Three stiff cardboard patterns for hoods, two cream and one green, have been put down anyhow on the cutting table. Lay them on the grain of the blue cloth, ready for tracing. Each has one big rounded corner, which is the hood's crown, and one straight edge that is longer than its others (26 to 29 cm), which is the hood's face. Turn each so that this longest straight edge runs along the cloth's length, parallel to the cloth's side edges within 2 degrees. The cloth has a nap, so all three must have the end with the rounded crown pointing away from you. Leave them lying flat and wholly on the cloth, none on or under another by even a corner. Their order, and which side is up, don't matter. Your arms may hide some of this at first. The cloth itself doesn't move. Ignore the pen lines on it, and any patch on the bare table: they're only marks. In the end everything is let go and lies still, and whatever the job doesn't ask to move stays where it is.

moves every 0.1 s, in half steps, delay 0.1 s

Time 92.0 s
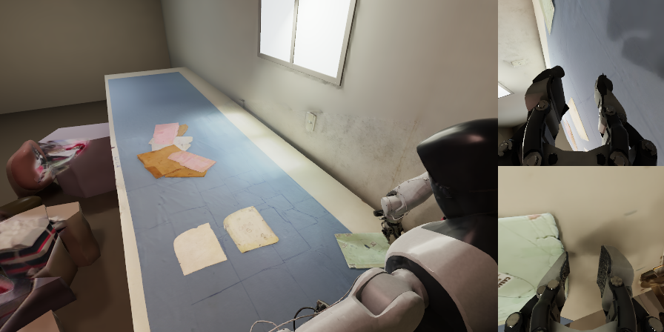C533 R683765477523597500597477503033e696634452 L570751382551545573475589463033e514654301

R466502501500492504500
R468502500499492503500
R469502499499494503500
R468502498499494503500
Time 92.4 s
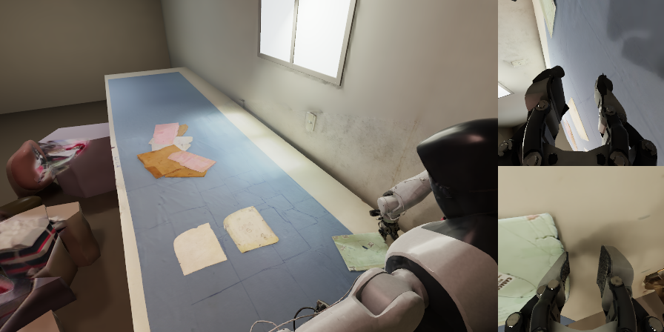C533 R679765478523597502597477508033e694634452 L570751382551545573475589463033e514654301

R468502498499494503500
R467502499499492503500
R468502498499492503500
R468504498499494503500
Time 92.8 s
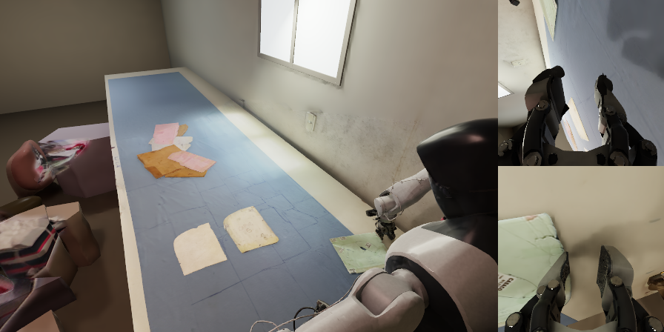C533 R674765479523597503597477512033e691634452 L570751382551545573475589463033e514654301

R468504498498494504500
R466504497498492504500
R466504497499494505500
R500500500500500500500
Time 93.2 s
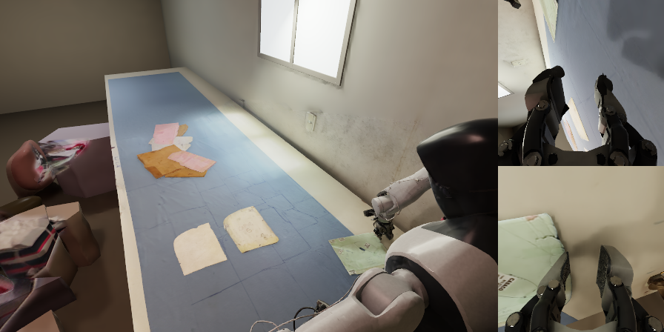C533 R673765479524597503596476513033e689635452 L570751382551545573475589463033e514654301

R500500500
R509500499
R509500499
R506500499
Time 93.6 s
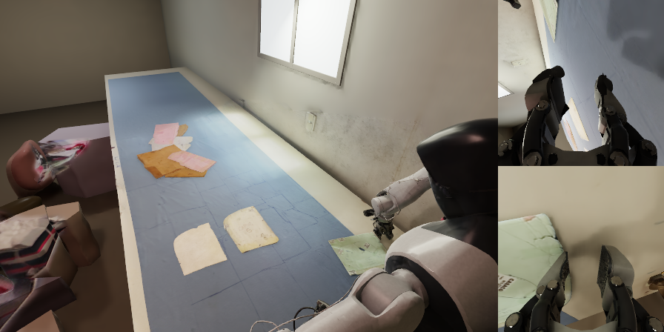C533 R673765479524597503596476513034e689635452 L570751382551545573475589463033e514654301

hold
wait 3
R501502502499496505500
R501502502499494510500
R504502500498492513500
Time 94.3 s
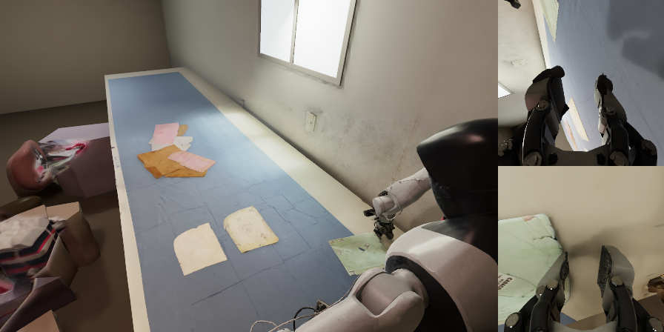C533 R673765479521598503597479515035e690634452 L570751382551545573475589463033e514654301

R503504501497490515500
R504502502498492513500
R503502501498494508500
hold
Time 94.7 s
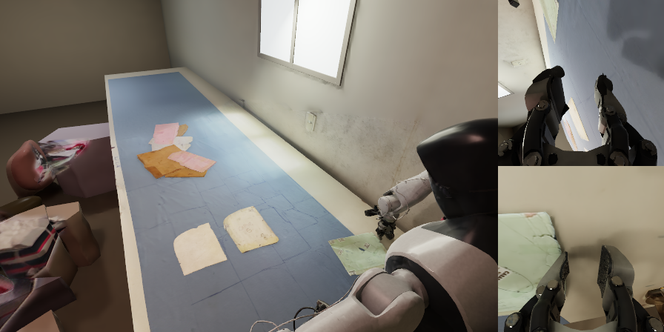C533 R673766479511599503597489522035e695634452 L570751382551545573475589463033e514654301

hold
hold
hold
R495498499
R487498498498498501500
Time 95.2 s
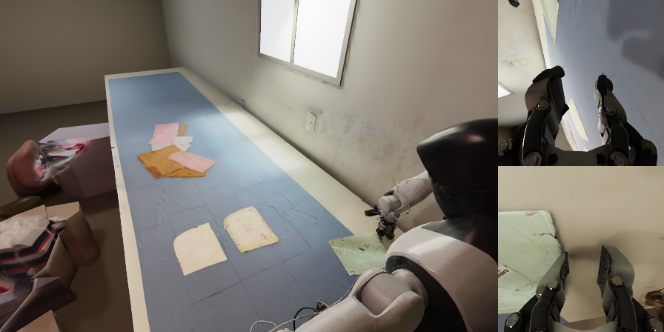C533 R673766479510599502597490523035e695634452 L570751382551545573475589463033e514654301

R478500499499494503500
R476500503501492502500
R475502501500492500500
R475502501500494500500
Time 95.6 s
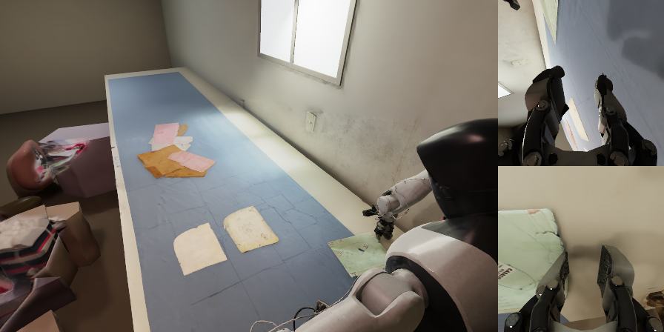C533 R670766479510600502596490526035e694634452 L570751382551545573475589463033e514654301

R474502499500494500500
R469502499501492502500
R466502497499490503500
R472502496499492503500
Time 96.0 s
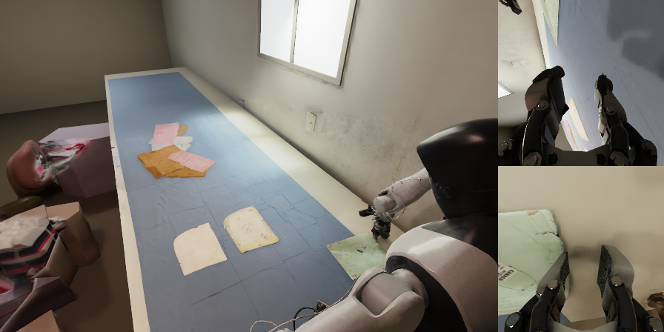C533 R667766479511599503595489530034e690634452 L570751382551545573475589463033e514654301

R469502495499492503500
R467502496499492503500
R466502494499492503500
R468504493499490503500
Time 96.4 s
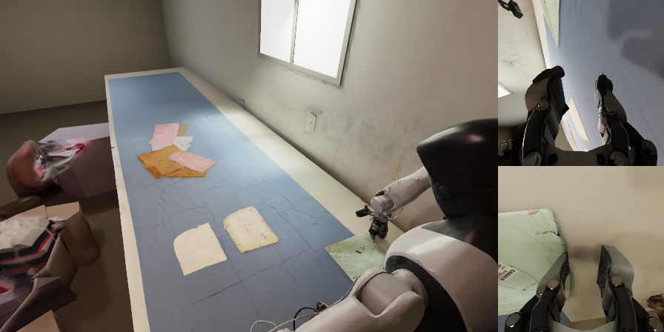C533 R662765480511599504593489535034e687634452 L570751382551545573475589463033e514654301

R465504493499490503500
R465504493499492503500
R460504491498492504500
R461504488498490504500
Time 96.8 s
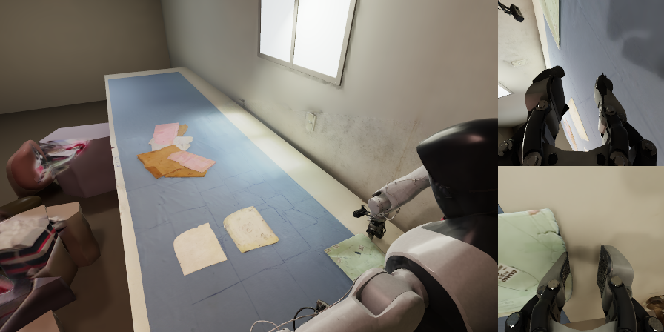C533 R660765480511599505592488538033e685634452 L570751382551545573475589463033e514654301

R500500500500500500500
R500500500500500500500
R509506499
R509504499
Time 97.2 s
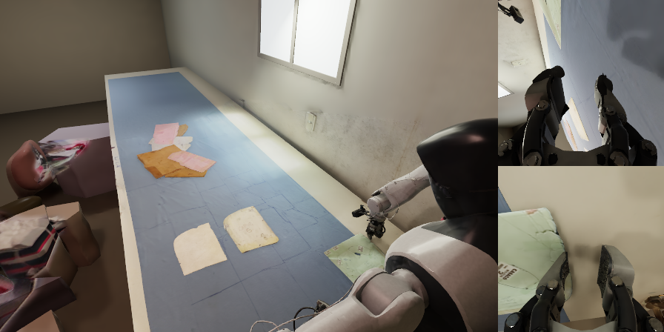C533 R659765479511599505591488540035e685634452 L570751382551545573475589463033e514654301

R505502501
hold
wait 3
R509500488502496496500
R516500476503492494500
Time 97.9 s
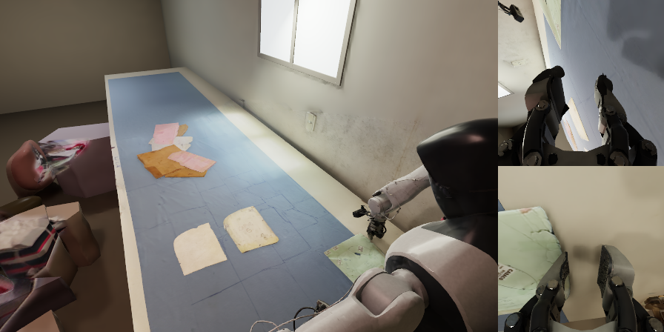C533 R660765479511599505591488540035e685634452 L570751382551545573475589463033e514654301

R519498473502492492500
R511498487
R506500490501496497500
R506500487
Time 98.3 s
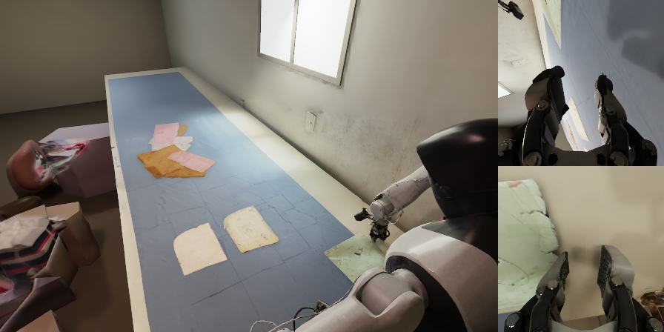C533 R663765476515599507588484544035e685632451 L570751382551545573475589463033e514654301

R507500484502496496500
R506500487502496496500
R505502485502496496500
R506502487
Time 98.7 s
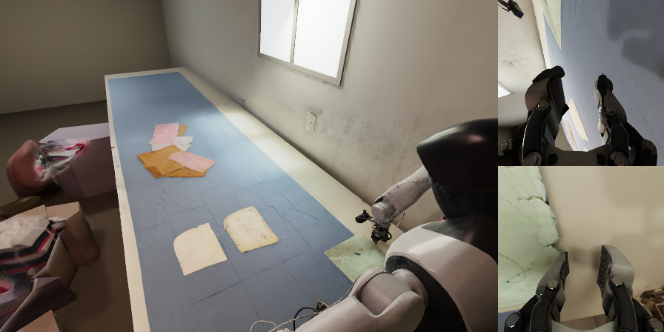C533 R664765473516598509587481546035e684632451 L570751382551545573475589463033e514654301

R505500488501498497500
R503500494
hold
hold
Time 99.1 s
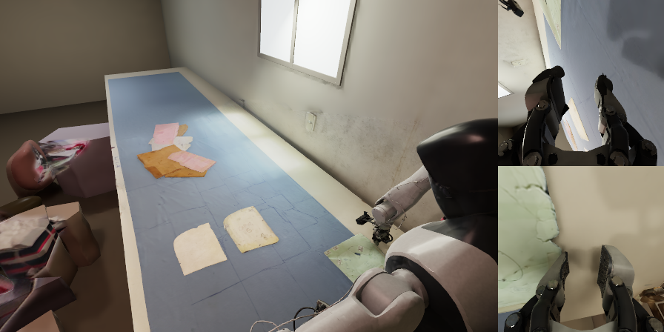C533 R664766471518598510586480547035e684631451 L570751382551545573475589463033e514654301

hold
R495500496
R490500494
R483500494500498500500
R480500493
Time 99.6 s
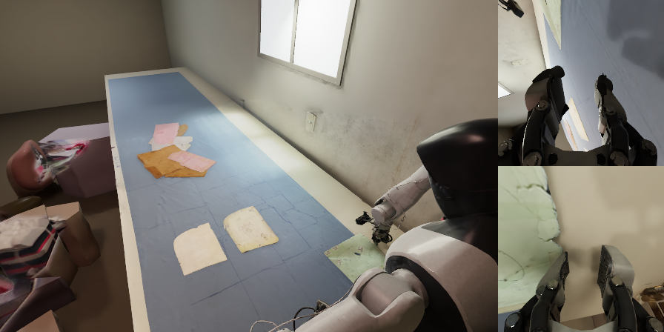C533 R664765471518598510586479546035e683631451 L570751382551545573475589463033e514654301

R477500493
R476500491498498501500
R474500492
R473502490
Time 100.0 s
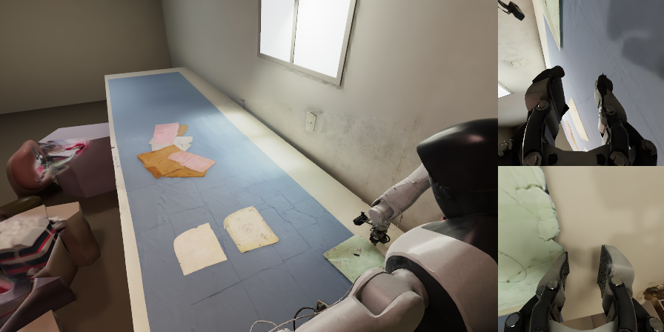C533 R660765470519598511585479547034e680632451 L570751382551545573475589463033e514654301

R475502489498496501500
R472502488
R470502488
R469504486498496504500
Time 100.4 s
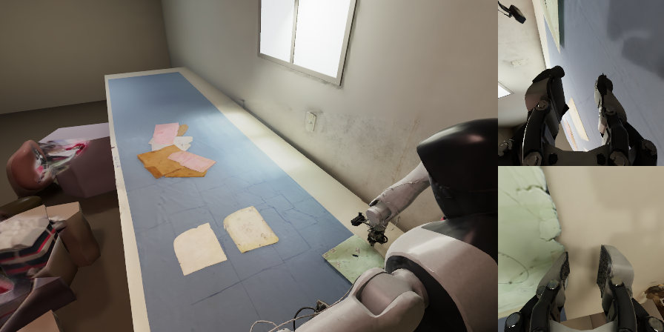C533 R658765470520597511585477548034e678632451 L570751382551545573475589463033e514654301

R466504485498494504500
R463504485498494504500
R455502483497494506500
R451502480497494506500
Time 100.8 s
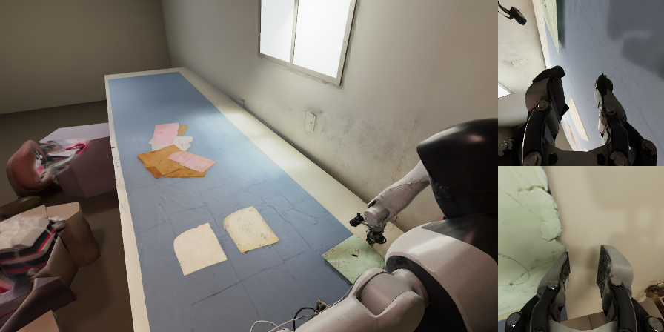C533 R656765469521597512584475549033e677632450 L570751382551545573475589463033e514654301

R445502477496494509500
R500500500500500500500
R500500500500500500500
R492504498
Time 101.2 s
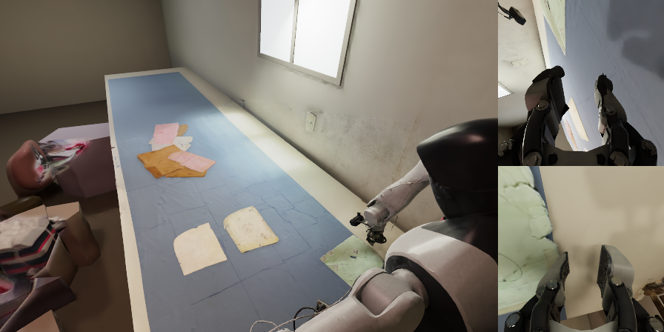C533 R657764469522597513583474549034e676631450 L570751382551545573475589463033e514654301

R496502498
R504500502
R501500502
hold
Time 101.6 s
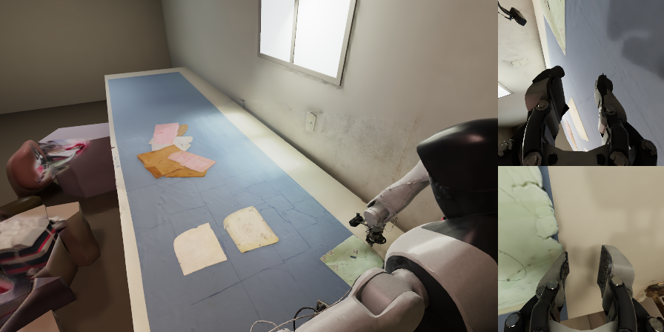C533 R656764469521597512583475550035e676632450 L570751382551545573475589463033e514654301

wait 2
R502502503500496500500
R501502506502494499500
R503502505502492499500
R501504506502492499500
R502502503
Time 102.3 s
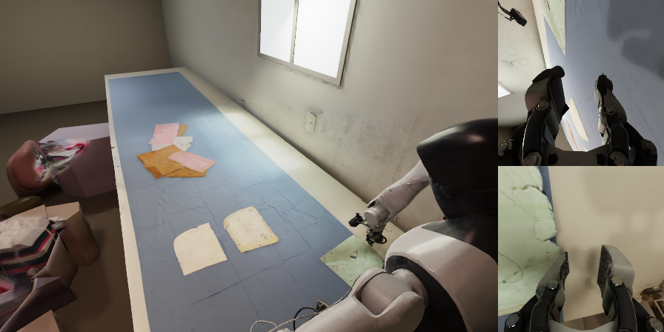C533 R656765470521597514581475553035e676632450 L570751382551545573475589463033e514654301

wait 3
R500504500
R499506498
R499506498
R500504500
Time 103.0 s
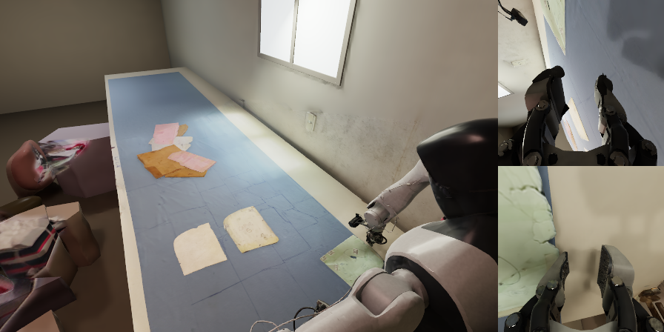C533 R656765470521597515580474554035e675632450 L570751382551545573475589463033e514654301

R500504500
R501504497
R501504497
R501504497
R501504497
R501504497
R501504497
R501504497
R501504497
R501504497
R501504497
R501504497
R501504497
R494502494
R489500490
R484500489498498501500
R481500488
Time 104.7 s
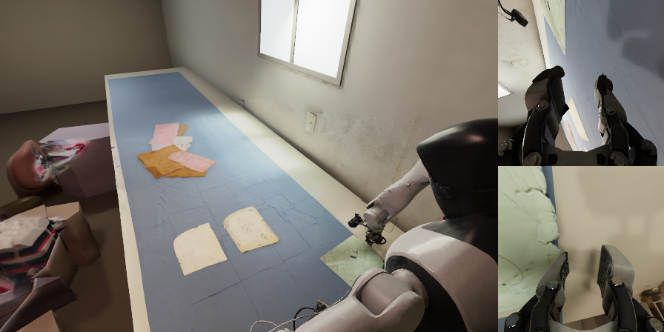C533 R655765470521597515580474554035e674632450 L570751382551545573475589463033e514654301

R480500486500498500500
R477502485500496500500
R477502485
R475502485
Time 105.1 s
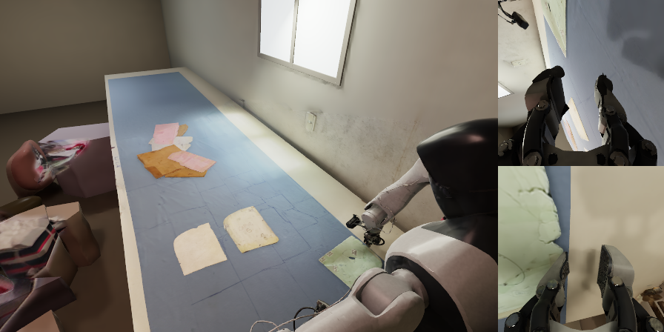C533 R652765469522596516579473555034e672633450 L570751382551545573475589463033e514654301

R474504483
R474504483497498502500
R471504482497496502500
R467504480
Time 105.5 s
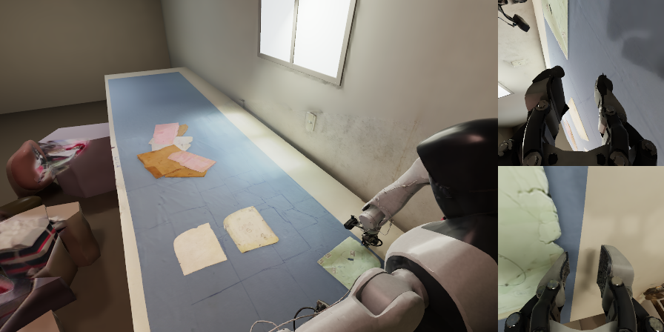C533 R649765468522596516578473556034e670633449 L570751382551545573475589463033e514654301

R469504479497496502500
R469504479498496504500
R468504477498496504500
R470504476497496502500
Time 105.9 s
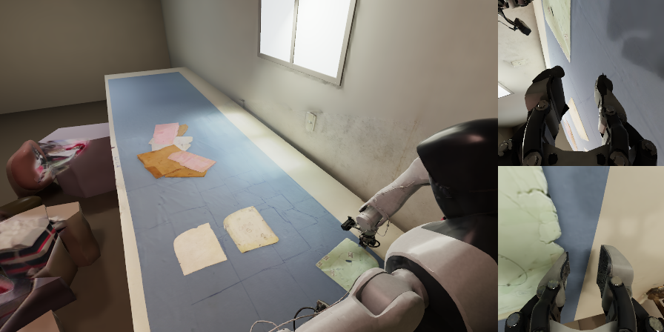C533 R646765466522596517577472557033e668633448 L570751382551545573475589463033e514654301

R467506475497496502500
R469506474495496503500
R466506474496496505500
R459504471494494506500
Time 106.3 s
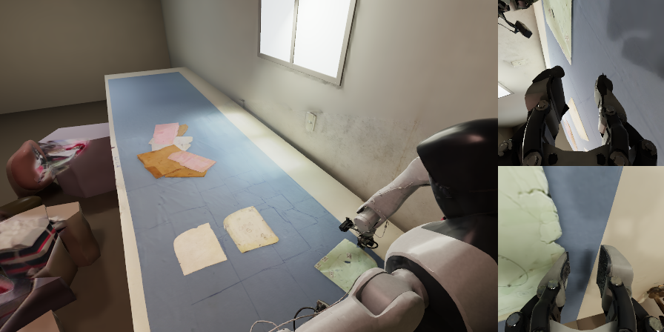C533 R643765465523596518576471558033e665634448 L570751382551545573475589463033e514654301

R458504469494494506500
R500500500500500500500
R500500500500500500500
R516500507
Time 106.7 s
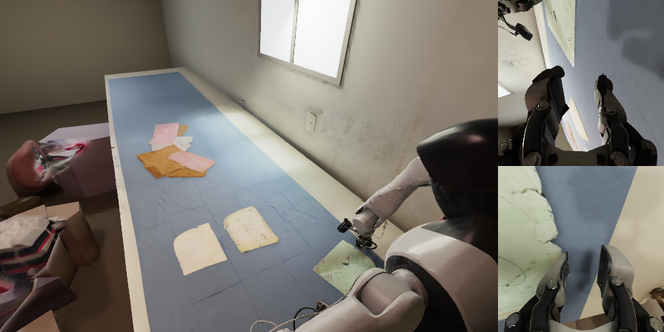C533 R642764464523596518576471558034e664634448 L570751382551545573475589463033e514654301

hold
R503500501
hold
hold
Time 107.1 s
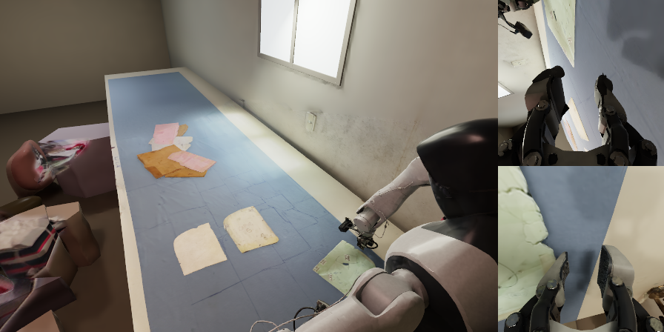C533 R643765465523596518576471558035e665634448 L570751382551545573475589463033e514654301

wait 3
R499500498498496501500
R497500499498492501500
R499500498498492501500
R497502499497492502500
hold
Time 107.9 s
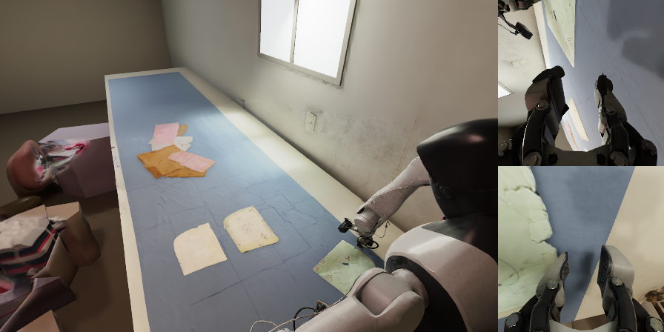C533 R642765464521596518574473562035e665633448 L570751382551545573475589463033e514654301

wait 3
R501500502
R500502500
R500504500
R500506500
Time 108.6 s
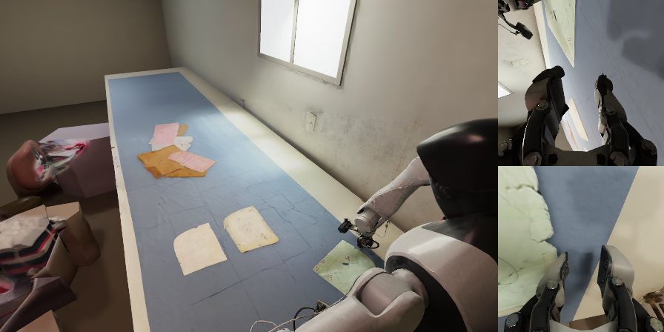C533 R642765465520596517573473563035e665633448 L570751382551545573475589463033e514654301

R501504497
R501504497
R501504497
R501504497
R501504497
R501504497
R501504497
R501504497
R501504497
R501504497
R501504497
R501504497
R501504497
R496500493
R491498489
R487500487
R486500488
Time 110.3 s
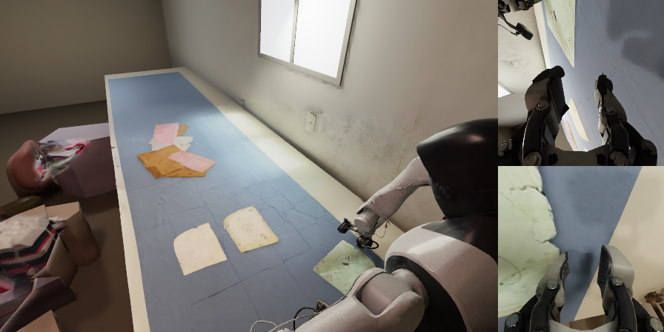C533 R641765464520596517573473563035e664633447 L570751382551545573475589463033e514654301

R483500487500498500500
R479500484500496500500
R477502485
R477502485498496501500
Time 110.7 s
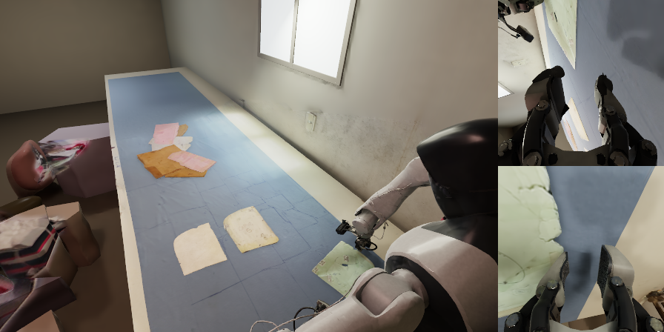C533 R638765462521596518572472564035e662634447 L570751382551545573475589463033e514654301

R476502484
R472502480498496504500
R474502480499496503500
R477502481
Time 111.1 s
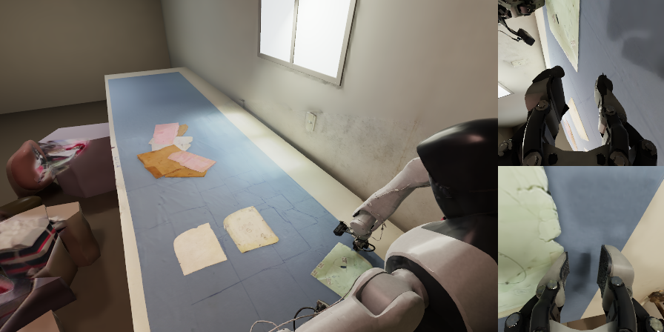C533 R635765460520596519571473565034e660634446 L570751382551545573475589463033e514654301

R477504481498496501500
R476504479
R473504479497496502500
R471504475497494502500
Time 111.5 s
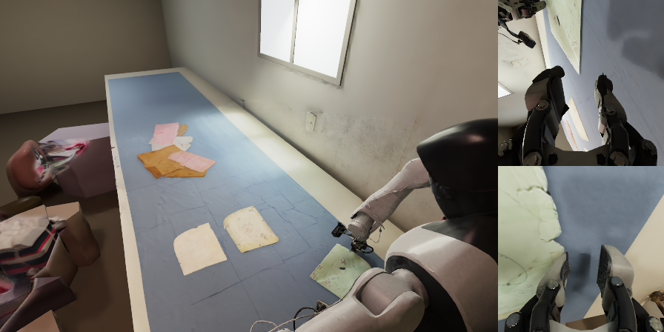C533 R632764459520596520569472566034e658635445 L570751382551545573475589463033e514654301

R471504475497494502500
R470504473497496502500
R472504472
R472506472497496502500e476500486
